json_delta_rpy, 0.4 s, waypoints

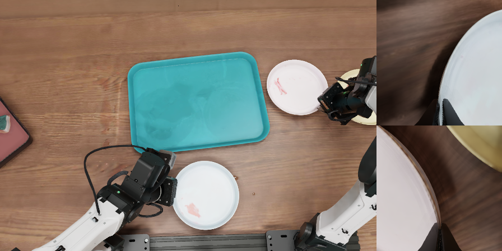R 375 -349 39, 26 25 -93, -71 -61 -36, 2. L 162 87 37, 25 -47 -85, -30 -87 40, 5. Camera 25 33 923, 33 1 -94, -3 -100 -2

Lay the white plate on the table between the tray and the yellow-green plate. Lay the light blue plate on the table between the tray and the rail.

{"right": {"position": {"x": -1.2, "y": -1.0, "z": -12.8}, "rotation": {"roll": 0.2, "pitch": 0.2, "yaw": 0.6}, "grip": 0.00}, "left": {"position": {"x": 2.9, "y": 3.0, "z": -9.0}, "rotation": {"roll": 1.6, "pitch": -1.0, "yaw": 1.3}, "grip": 0.00}}
